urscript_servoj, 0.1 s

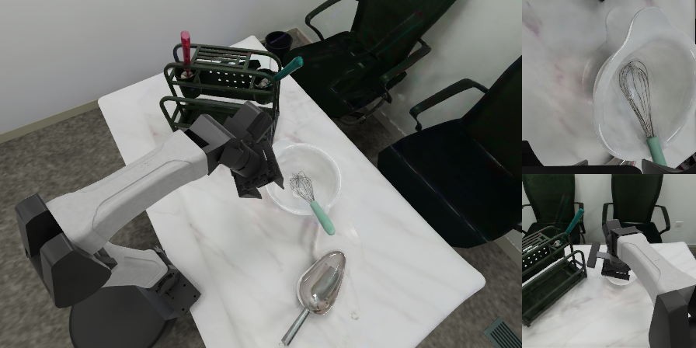R joints -4 86 76 -57 10 -62, 321 -89 180, 38 -21 -90, 75 -50 43, 59. Camera 136 -215 724, 34 29 -90, 65 -76 0
servoj([-0.0646, 1.4988, 1.3216, -0.9883, 0.1794, -1.0899])
rq_move(51)

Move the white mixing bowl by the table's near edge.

servoj([-0.0416, 1.4238, 1.2638, -0.9475, 0.1128, -1.0245])
rq_move(50)
